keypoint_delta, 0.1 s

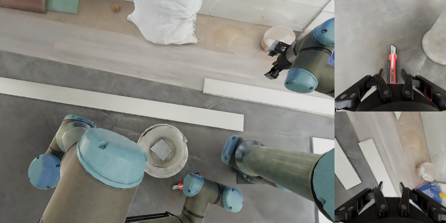R 491 632 360, 16 97 20, 55 -26 79, 56. L 129 857 -188, -30 95 -6, -21 0 98, 60. Camera 884, 0 97 24, 100 0 0

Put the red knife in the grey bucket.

R500500500503499504498501497 L500503500501500496499500504
